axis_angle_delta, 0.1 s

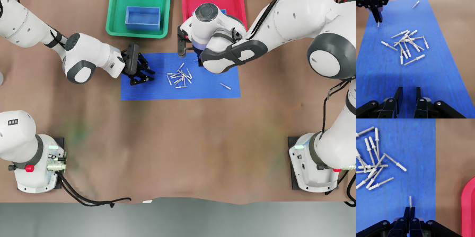R 380 -100 31, 1 0 -100, 100 2 1, 4. L 313 104 17, -7 -69 -72, -99 10 0, 24. Camera -158 -23 1257, 23 1 -97, 0 -100 -1

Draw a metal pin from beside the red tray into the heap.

right position: 0.6 3.6 -0.2; rotation: 0.02 0.08 1.00 9.0; gripper: 0.0
left position: 0.1 0.0 -0.2; rotation: 0.32 0.78 0.54 0.2; gripper: 2.4
